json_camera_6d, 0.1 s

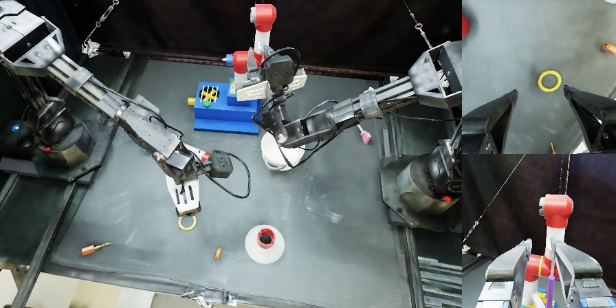R 62 -231 723, -23 -92 31, 97 -22 8, 25. L -103 113 774, 10 57 82, 26 78 -57, 62. Camera 777, -2 -54 -84
{"right": {"position": [0.062, -0.231, 0.723], "rotation": [0.008, -0.320, -0.947, 0.972, -0.218, 0.082], "gripper": 0.025}, "left": {"position": [-0.103, 0.113, 0.774], "rotation": [0.961, -0.268, 0.072, 0.260, 0.779, -0.571], "gripper": 0.062}}

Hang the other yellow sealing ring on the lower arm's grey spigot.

{"right": {"position": [0.062, -0.231, 0.723], "rotation": [0.008, -0.321, -0.947, 0.973, -0.217, 0.081], "gripper": 0.026}, "left": {"position": [-0.111, 0.135, 0.759], "rotation": [0.950, -0.269, 0.157, 0.311, 0.796, -0.520], "gripper": 0.063}}
